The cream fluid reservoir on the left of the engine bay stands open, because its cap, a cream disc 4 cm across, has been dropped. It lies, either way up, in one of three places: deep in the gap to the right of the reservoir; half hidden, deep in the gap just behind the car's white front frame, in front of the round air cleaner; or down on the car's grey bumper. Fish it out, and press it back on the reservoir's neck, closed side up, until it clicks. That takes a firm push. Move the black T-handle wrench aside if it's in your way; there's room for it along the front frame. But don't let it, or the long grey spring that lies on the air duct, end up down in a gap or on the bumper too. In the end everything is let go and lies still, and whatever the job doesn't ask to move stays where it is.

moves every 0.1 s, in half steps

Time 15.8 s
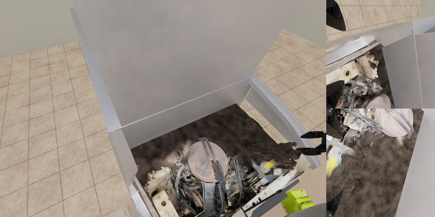C551 R677698345457582536567502574093e706676251 L478697251494558581600500508092e556679166

R492514485499494496460 L518508509494514505461
R485526473498488493460 L536514519487530511461
R475542455497480489460 L558524529479546515466
R472552446498476487460e515470440 L570528537476556518481e433448450
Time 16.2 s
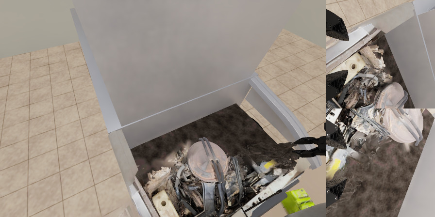C551 R673704340458585532558498581053e705675245 L486700255507566575598508484056e550674162

R468560437496474486469e521460433 L578530539474562519495e417444455
R471562429495472482479 L581532538472562519500
R464562429494470484490 L583532538474562519500
R464562429494470484500 L581530538474564519500
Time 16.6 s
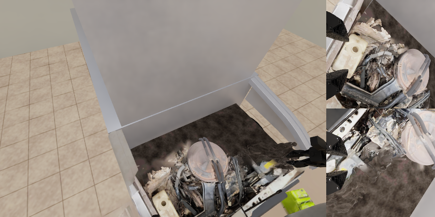C551 R667716327464591522540494591028e709667234 L501707263524581553581514442054e530664158

R466562430496472484500 L581530538474564518500
R464562429496470484500 L578530539474562519500
R464562429494470484500 L579530537474562519500
R462562429494470484500 L579530535474562519500
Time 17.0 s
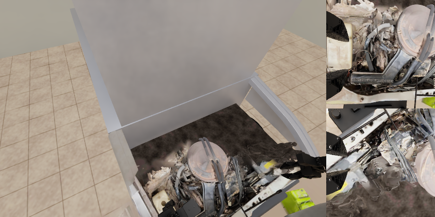C551 R660728314472595514519492598028e712661230 L517713271529592525546509412054e505655170

R462562429494470484500 L578532531479564521500
R460562428494470486500 L571532522487556517500
R476538454496482493500 L547524511490540512500
R478538454496482491500 L558526515494546513500
